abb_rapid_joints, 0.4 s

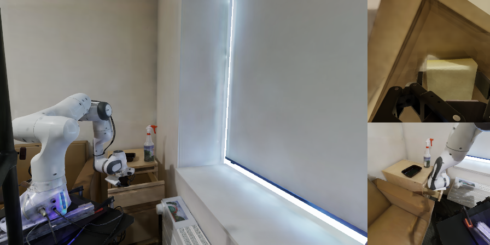R joints 24 66 -5 -108 24 180 9, 547 136 -173, 14 -4 -99, 22 98 0, 82. Camera -379 -821 531, 88 46 -12, 47 -88 2
MoveAbsJ [24.4,66.0,-4.7,-107.6,24.0,180.1,9.5], vmax, fine, tool0;
g_MoveTo 82.0;

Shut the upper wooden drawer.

MoveAbsJ [13.3,50.4,3.2,-121.6,21.4,180.6,2.3], vmax, fine, tool0;
g_MoveTo 36.5;
